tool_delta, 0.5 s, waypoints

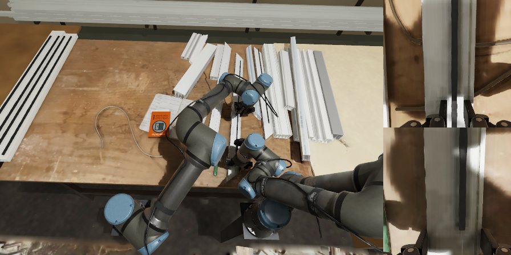R 244 1038 402, -9 100 1, 98 9 -16, 62. L 314 1023 756, -22 98 3, 96 22 -15, 22. Camera 1058, 1 84 54, 100 -1 0

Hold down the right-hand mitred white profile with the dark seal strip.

R500500500500500500459 L502499502498500500501
